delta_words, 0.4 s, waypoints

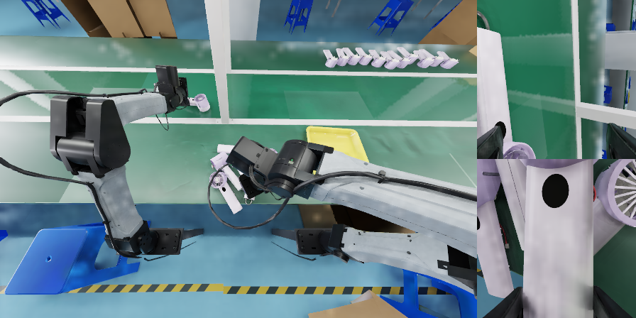R 52 429 127, -14 97 22, 88 2 47, 42. L -257 432 577, -11 47 88, 5 -88 48, 68. Camera 550, 2 90 44, 100 -2 0

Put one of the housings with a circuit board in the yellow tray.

R right 6 up 25 near 5 tipaway 0 close 42 L tipaway 0 open 1
